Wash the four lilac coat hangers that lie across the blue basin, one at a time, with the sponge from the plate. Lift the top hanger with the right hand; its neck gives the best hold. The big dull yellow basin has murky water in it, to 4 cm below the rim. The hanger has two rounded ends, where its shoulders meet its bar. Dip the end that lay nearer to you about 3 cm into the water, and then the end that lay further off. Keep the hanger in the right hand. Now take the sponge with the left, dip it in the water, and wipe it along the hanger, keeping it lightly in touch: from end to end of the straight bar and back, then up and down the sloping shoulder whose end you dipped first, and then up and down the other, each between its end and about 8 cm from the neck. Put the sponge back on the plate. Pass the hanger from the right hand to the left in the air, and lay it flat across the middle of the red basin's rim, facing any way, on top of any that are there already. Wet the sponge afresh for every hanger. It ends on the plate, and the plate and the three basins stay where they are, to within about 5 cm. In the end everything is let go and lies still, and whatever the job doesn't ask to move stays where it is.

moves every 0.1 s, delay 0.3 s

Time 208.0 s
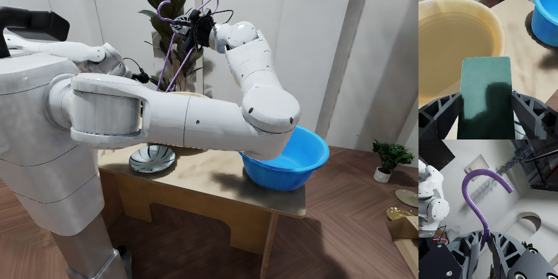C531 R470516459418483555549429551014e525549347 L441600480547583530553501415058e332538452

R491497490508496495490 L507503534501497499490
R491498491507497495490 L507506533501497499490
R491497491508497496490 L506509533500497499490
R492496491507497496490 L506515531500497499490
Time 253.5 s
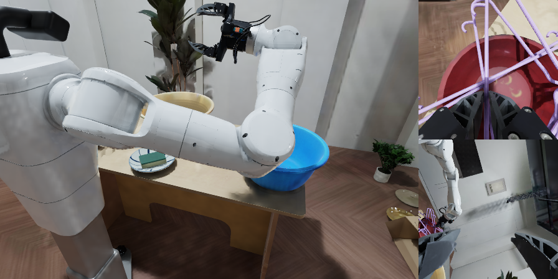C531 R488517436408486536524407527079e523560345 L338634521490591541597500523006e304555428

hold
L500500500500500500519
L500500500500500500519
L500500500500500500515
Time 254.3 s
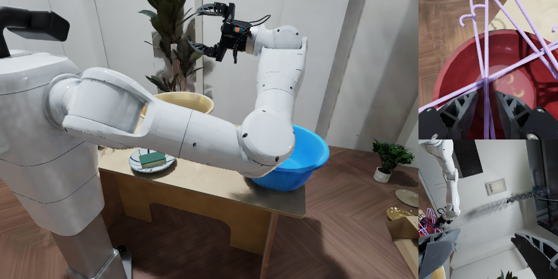C531 R488517436408486536524407527079e523560345 L337636520490591541597500524024e304556429

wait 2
L500492500
L500485500
L502470500
L502461498
L504450495501501499540
L504445491501501500540
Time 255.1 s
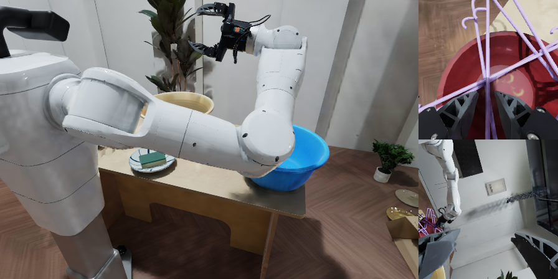C531 R488517436408486536524407527079e523560345 L337633519490591540597501524024e303554428

L505442491502500500540
L506443491502500499522
L504464496502501499510
L502485501
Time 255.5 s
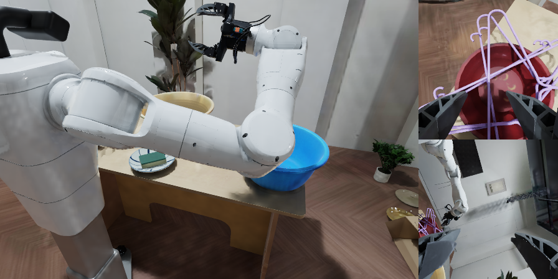C531 R488517436408486536524407527079e523560345 L338615516489591540597501524063e301550425

hold
hold
hold
hold
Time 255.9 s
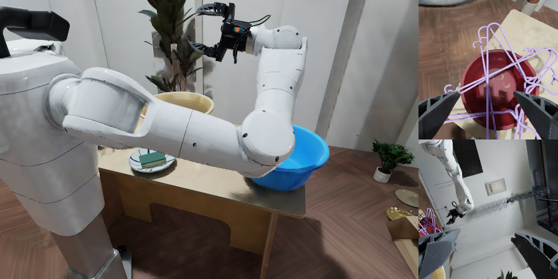C531 R488517436408486536524407527079e523560345 L339603514490591541597500524078e300547424

hold
hold
hold
hold
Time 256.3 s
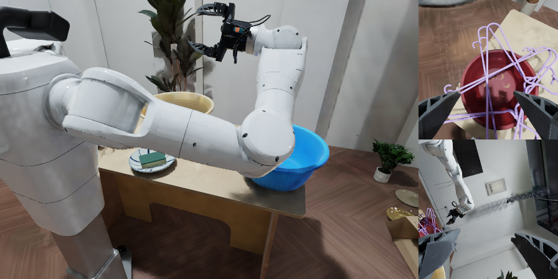C531 R488517436408486536524407527079e523560345 L339603514490591541597500523078e299547424

hold
hold
hold
hold
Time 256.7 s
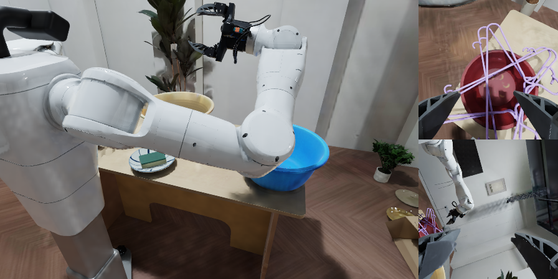C531 R488517436408486536524407527079e523560345 L339603514490591541597500523078e299547424

hold
hold
hold
hold
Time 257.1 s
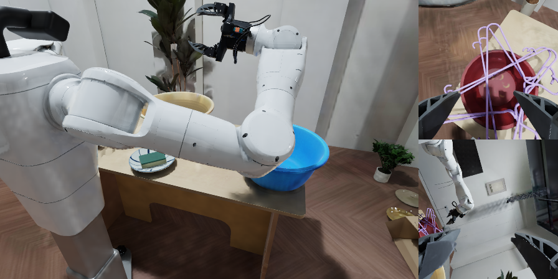C531 R488517436408486536524407527079e523560345 L339603514490591541597500523078e299547423

done
